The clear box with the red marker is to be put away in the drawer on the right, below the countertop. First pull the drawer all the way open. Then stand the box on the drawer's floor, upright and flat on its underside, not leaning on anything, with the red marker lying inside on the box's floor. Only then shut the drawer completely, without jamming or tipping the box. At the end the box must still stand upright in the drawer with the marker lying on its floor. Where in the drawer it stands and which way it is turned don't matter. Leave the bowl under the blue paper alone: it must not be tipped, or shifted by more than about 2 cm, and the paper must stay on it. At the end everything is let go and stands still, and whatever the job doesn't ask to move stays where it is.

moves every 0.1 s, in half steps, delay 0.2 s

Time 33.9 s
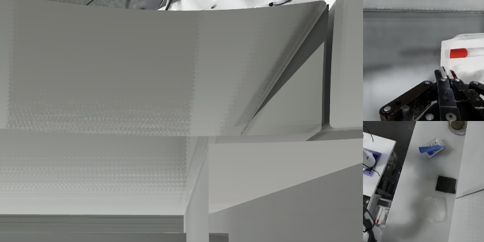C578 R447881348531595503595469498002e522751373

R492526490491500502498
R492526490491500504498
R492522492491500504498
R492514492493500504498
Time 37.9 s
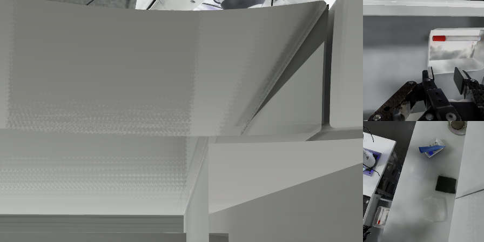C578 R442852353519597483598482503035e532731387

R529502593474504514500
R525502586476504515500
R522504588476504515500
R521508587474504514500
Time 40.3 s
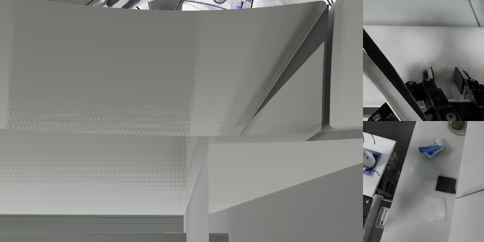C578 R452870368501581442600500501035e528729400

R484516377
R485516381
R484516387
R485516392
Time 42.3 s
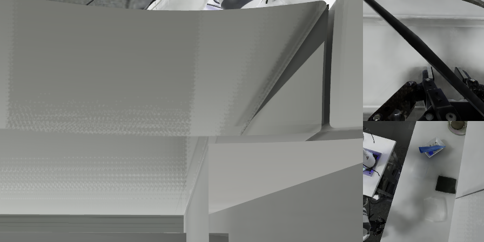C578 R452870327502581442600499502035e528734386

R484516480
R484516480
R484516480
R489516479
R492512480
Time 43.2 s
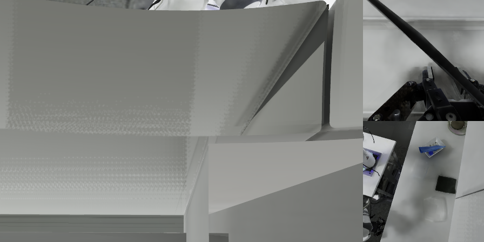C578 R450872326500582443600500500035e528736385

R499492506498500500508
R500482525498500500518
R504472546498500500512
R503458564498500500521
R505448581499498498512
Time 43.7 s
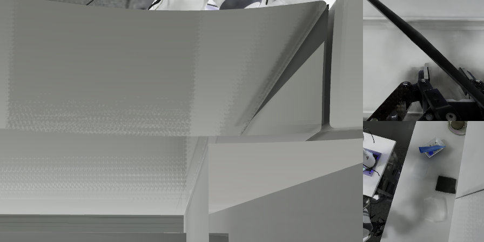C578 R449872326499582443600500500050e528735385

R514438590499498498522
R523434594500496498514
R528432591501496496521
R533430588501496496515
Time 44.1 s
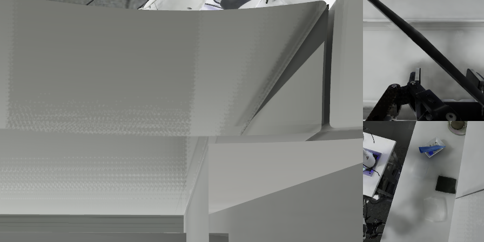C578 R446866332498582442600501498069e529733388

R534448572501496496508
R534466555
R535482543501498494500
R532492536503498495500
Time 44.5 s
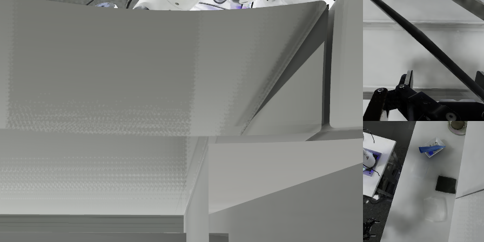C578 R446858339498581442600502499087e533728392

R531496536503498495500
R529494534503498495500
R524492530
R515490522
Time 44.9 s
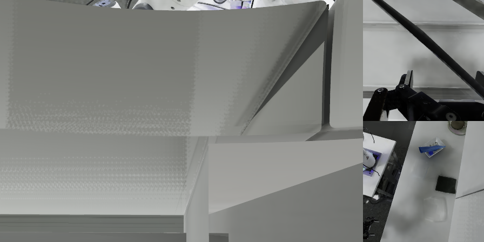C578 R448858341499582442600501499087e534727393

R507492512
R503496503
hold
R497504495
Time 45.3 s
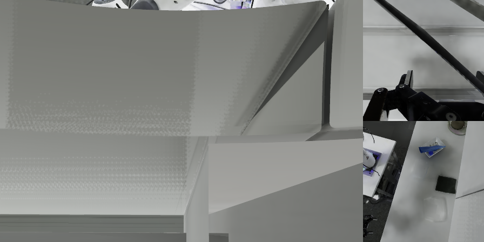C578 R450856345500582443600500500087e536725395

R495504495
R495504495
R495504495
R495504495
R495504495
R495504495
R495504497
R495504497
R494504499
R494504499
R496504499
R498504500
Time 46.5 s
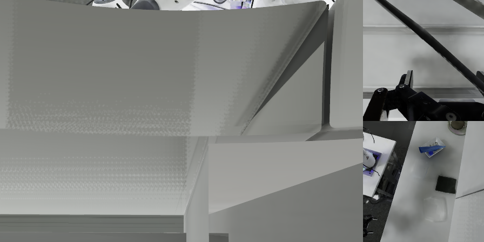C578 R451856344500582443600500500087e536725395

hold
hold
hold
hold
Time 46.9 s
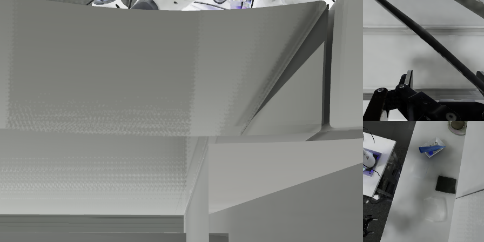C578 R450857344500582443600499500087e535725395

hold
hold
hold
hold
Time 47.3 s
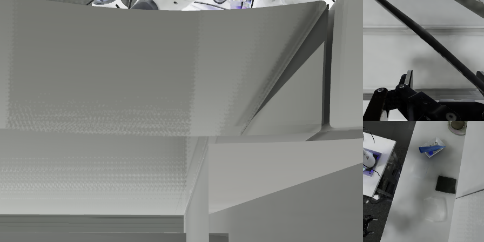C578 R450857344500582443600499500087e535725395

hold
hold
hold
hold
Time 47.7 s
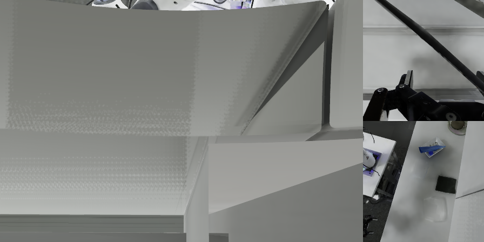C578 R450857344500582443600499500087e535725395

hold
hold
hold
hold
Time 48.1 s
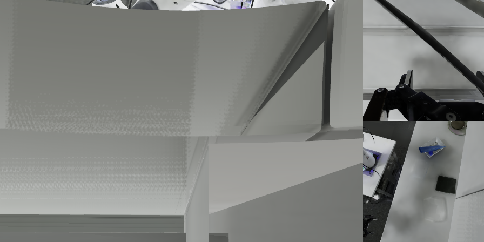C578 R450857344500582443600500500087e535725395

done
